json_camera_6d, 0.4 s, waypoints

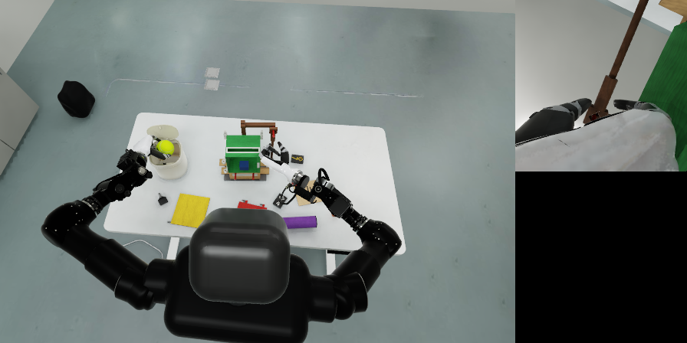R 64 -104 1114, 4 -82 58, -93 19 32, 26, tips -25 135 200, -32 178 214, -39 127 163, -60 130 156, -82 134 150. L -358 -88 1141, 60 -2 80, -55 -73 40, 61, tips 27 98 188, 28 194 198, 37 127 148, 58 132 141, 79 136 135. Camera 1099, -1 -47 -88
{"right": {"position": [0.064, -0.104, 1.114], "rotation": [0.368, 0.548, 0.751, -0.929, 0.186, 0.320], "gripper": 0.026, "thumb": [-0.025, 0.135, 0.200], "index": [-0.032, 0.178, 0.214], "middle": [-0.039, 0.127, 0.163], "ring": [-0.060, 0.130, 0.156], "little": [-0.082, 0.134, 0.150]}, "left": {"position": [-0.358, -0.088, 1.141], "rotation": [-0.579, 0.679, 0.451, -0.549, -0.734, 0.399], "gripper": 0.061, "thumb": [0.027, 0.098, 0.188], "index": [0.028, 0.194, 0.198], "middle": [0.037, 0.127, 0.148], "ring": [0.058, 0.132, 0.141], "little": [0.079, 0.136, 0.135]}}

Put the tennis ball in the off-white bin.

{"right": {"position": [0.064, -0.104, 1.114], "rotation": [0.368, 0.547, 0.752, -0.929, 0.186, 0.320], "gripper": 0.031, "thumb": [-0.025, 0.136, 0.200], "index": [-0.032, 0.178, 0.214], "middle": [-0.039, 0.127, 0.163], "ring": [-0.060, 0.130, 0.156], "little": [-0.082, 0.134, 0.150]}, "left": {"position": [-0.364, -0.087, 1.150], "rotation": [-0.551, 0.709, 0.440, -0.592, -0.704, 0.392], "gripper": 0.047, "thumb": [0.027, 0.098, 0.188], "index": [0.028, 0.194, 0.198], "middle": [0.037, 0.127, 0.148], "ring": [0.058, 0.132, 0.141], "little": [0.079, 0.136, 0.135]}}
